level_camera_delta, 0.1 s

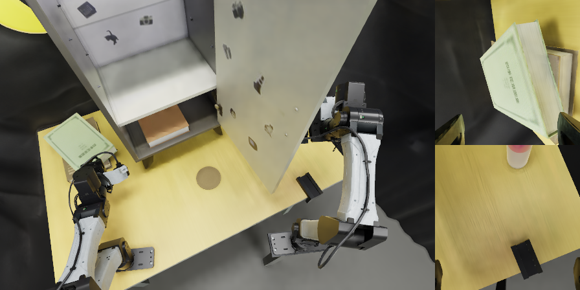R 297 669 425, -5 89 45, 100 2 7, 98. L -442 817 385, -36 45 82, 12 89 -43, 69. Camera 971, -1 87 50, 100 2 0

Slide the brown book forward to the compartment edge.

R500500500500500500501 L521492494511483505496
